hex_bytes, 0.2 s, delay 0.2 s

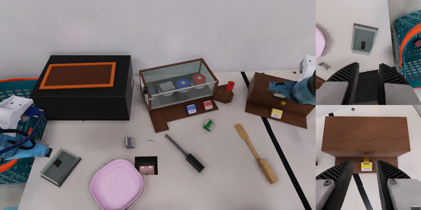R 421 498 437, 21 82 53, 94 -1 -35, 40. L -305 472 239, 4 94 34, -97 -4 22, 35. Camera 752, 0 77 63, 100 0 0

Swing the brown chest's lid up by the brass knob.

7A68078E880E80581791A800800800800800800A09
